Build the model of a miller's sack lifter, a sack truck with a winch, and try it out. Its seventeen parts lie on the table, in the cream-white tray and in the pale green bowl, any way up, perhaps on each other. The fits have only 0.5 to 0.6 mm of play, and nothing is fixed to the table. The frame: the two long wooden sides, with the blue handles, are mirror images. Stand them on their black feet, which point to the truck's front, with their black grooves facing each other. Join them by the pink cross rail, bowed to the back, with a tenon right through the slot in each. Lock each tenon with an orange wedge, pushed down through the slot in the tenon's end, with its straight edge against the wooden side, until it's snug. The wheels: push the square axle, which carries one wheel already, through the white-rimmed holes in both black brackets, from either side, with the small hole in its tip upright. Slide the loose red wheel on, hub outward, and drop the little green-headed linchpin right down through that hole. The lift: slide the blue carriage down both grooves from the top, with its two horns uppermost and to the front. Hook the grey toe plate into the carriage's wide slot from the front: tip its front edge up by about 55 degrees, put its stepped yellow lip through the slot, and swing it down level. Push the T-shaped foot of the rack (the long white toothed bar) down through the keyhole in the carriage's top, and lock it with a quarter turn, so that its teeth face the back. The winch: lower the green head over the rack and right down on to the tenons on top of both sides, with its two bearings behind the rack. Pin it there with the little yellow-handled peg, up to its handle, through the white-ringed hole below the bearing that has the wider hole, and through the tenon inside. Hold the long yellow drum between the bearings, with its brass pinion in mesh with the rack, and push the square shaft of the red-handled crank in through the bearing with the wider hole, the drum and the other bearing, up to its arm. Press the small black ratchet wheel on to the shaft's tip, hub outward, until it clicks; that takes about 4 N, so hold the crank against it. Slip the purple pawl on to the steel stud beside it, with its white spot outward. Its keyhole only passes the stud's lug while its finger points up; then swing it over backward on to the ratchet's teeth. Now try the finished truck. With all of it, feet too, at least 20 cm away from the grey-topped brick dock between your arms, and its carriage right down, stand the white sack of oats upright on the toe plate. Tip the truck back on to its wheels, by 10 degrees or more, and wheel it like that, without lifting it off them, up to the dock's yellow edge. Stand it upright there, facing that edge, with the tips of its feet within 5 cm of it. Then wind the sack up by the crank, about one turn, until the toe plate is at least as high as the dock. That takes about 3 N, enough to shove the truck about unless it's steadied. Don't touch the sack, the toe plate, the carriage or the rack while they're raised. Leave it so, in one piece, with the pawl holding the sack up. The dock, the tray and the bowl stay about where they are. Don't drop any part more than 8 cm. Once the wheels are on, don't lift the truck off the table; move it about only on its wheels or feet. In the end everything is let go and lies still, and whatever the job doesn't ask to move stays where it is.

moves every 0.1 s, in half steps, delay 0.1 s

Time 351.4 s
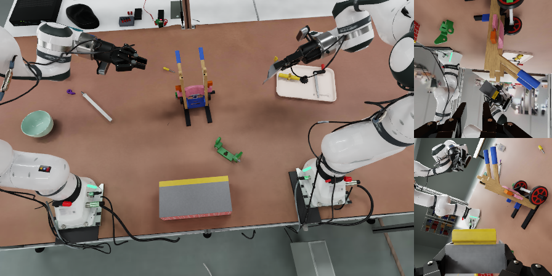C565 R561688412409529470512587548071e625595339 L440681412593534490507511599025e362595318

R365428526517506538490
R365430528515506535490 L510486505494496501510
R365434530513506535490 L517472510486492505510
R362440534513508535490 L531450517475484506509
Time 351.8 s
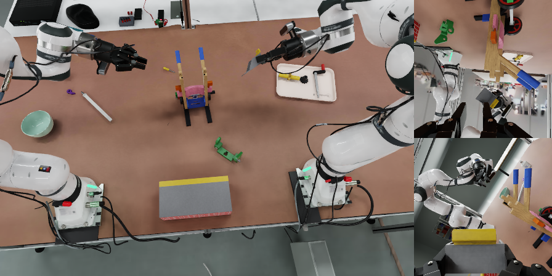C565 R541677412405513472495584555071e622595339 L440681413593535490506512599031e362595318

R360444540513508535490 L540430524469480507500
R357448545511508533490 L546418526465478509500
R355450551509508531490 L546414528463478511500
R352450555509508531490 L545414530461476511500
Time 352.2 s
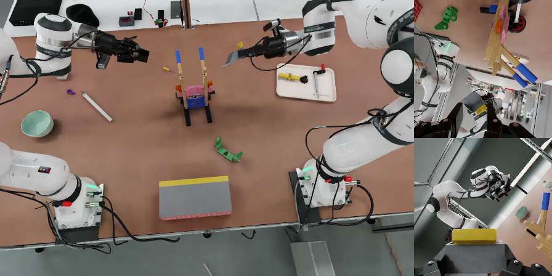C565 R521667411404497474481578560071e619595341 L444672415593537493496528596035e363594314

R351450555509510531490 L545418532461476511500
R351452555507510531490 L547424530461478511500
R351452555505510531490 L549428531461478513500
R365458554504510526490 L558438529461480513500
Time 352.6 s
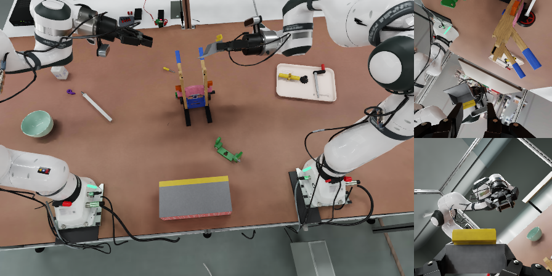C565 R501658412404483476471571565071e613597346 L451658419592539498482547586035e363594310

R377462555504510524490 L564448530461480515500
R415476553503508516490 L566474524465484515500
R445488551499508510490 L568498520469486515500
R469496549497508506490 L565522518479494512500
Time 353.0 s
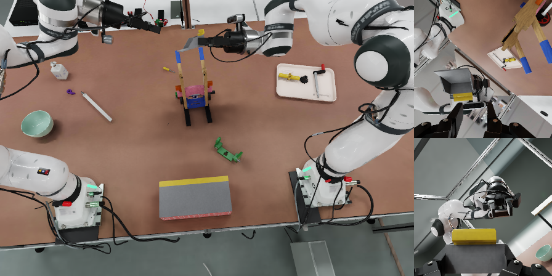C565 R487653413406475476465565567071e607599351 L460649421591542501470562573035e364594309

R480496548498508504490 L561538517487498509500
R482496545498508504490 L542536520493502507500
R482496543498508504490 L528528521497504506500
R483498535498506504490 L516516522
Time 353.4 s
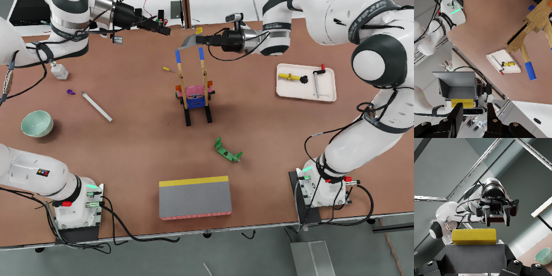C565 R485652416406474478466565568071e606600353 L467651421589545501466566568035e366594311

R488502525 L512510519
R493504513 L511510517
R497502506 L511510517
L509512515
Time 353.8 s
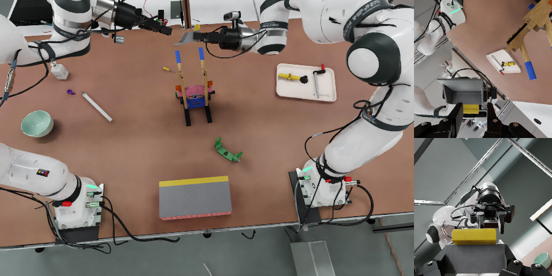C565 R483653420406472480466565568071e605601355 L468652422589545501466566568035e366594312

R504494496 L507510511
R505494494 L503506506
R505494494
R505496494 L496498498
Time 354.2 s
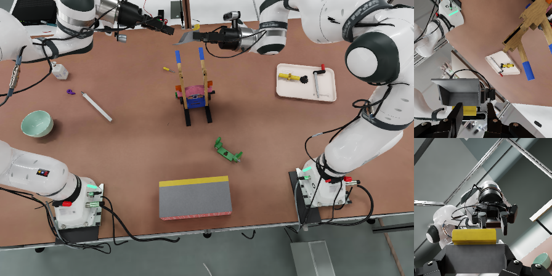C565 R483653420406472480466565568071e605602356 L469653424589546500466565568035e367595316

R505496494 L494498495
R505496494 L494498495
R505496494 L495498493
R505496494 L495498493
R505496494 L497498494
R505496494 L497498494
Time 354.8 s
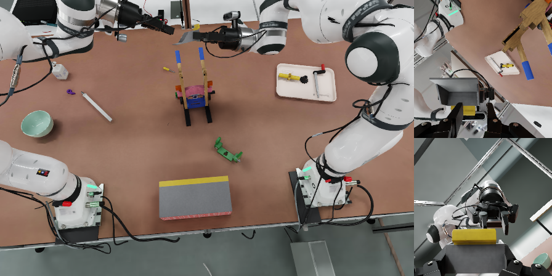C565 R483653420406472480466565568071e605602356 L469653425589546500466565568035e367595316

R505498494 L497498494
R504500496 L497498494
R504502496 L497498494
R502502498 L497500494
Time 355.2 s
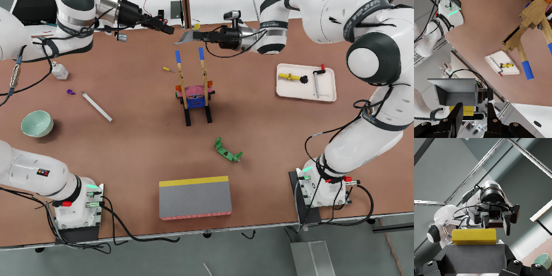C565 R483652420406472480466565568071e605601355 L469653424589546500466565568035e367595316

L497502494
L496504496
L498504496
hold
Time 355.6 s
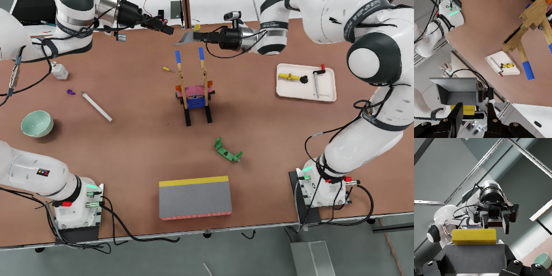C565 R483652419406472480466565568071e605601355 L469653424589546500466565568035e367595315

hold
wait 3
L514506501
L526514500
L538520501500498498500
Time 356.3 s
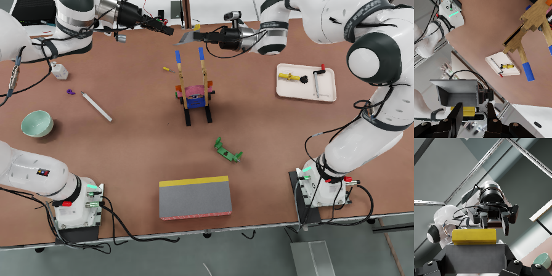C565 R483652419406472480466565568071e605601355 L469653423589547499466565568035e367595315

L542524506
L539522512
L539518516500496496500
L538516520501496494500
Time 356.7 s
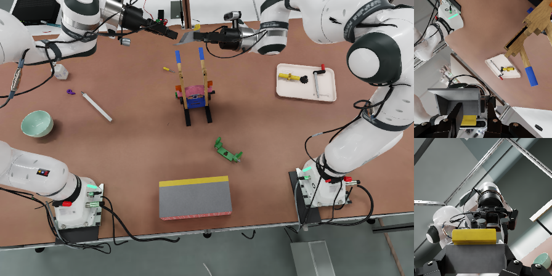C565 R483652419406472480466565568071e605601355 L472656421588548499466565568035e368595315

L538514520501496494500
L536510519501496492500
L538508521501496492500
L538508521501496492500
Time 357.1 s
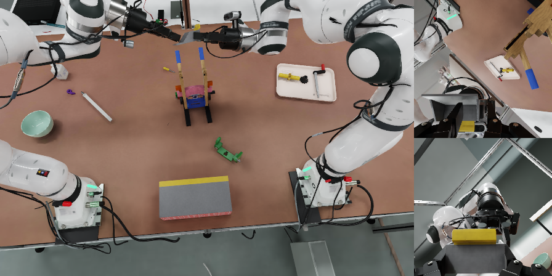C565 R483652419406472480466565568071e605601355 L474658421587549499465564568035e368595316

L540508522503496492500
L538506523503496492500
L534502523503496492500
L530500525501498492500
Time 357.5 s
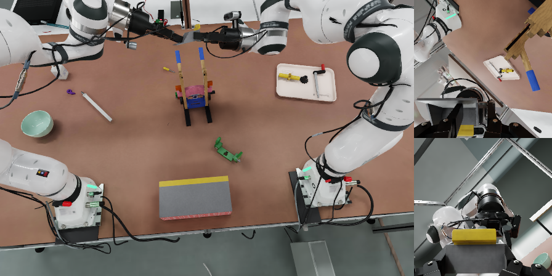C565 R483652419406472480466565568071e605601355 L476659421587549500464564568035e369595317

L528500523501498492500
L528498523501498492500
L528498523501498492500
L524500522503498492500
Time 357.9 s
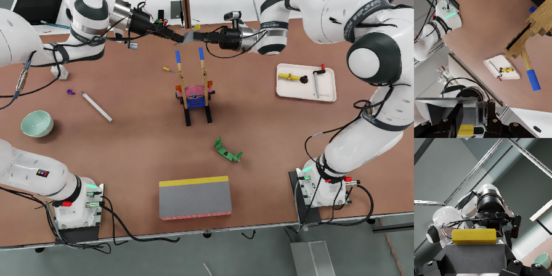C565 R483652419406472480466565568071e605601355 L477659421588548500464565568035e369595317

L516500518503500494500
L507500513
L499496506
L496494502
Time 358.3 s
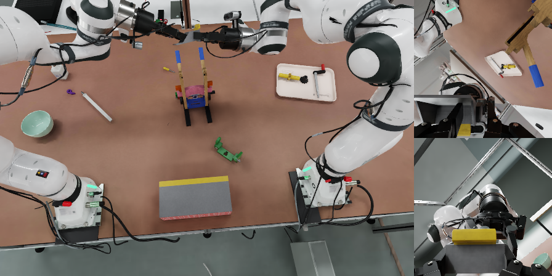C565 R483652419406472480466565568071e605601355 L480660424589546500466565568035e370596321

L494494495
L497496494
L497498492
L497498492
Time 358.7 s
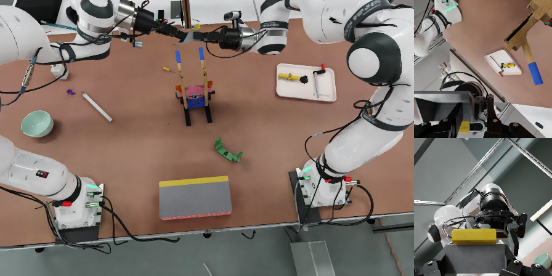C565 R483652420406472480466565568071e605601355 L480659424589546501466565568035e370596321

L495498493
L495498493
L495498493500500500465
L497498494500500500465
L497500494500500500468
L497502494498500500485
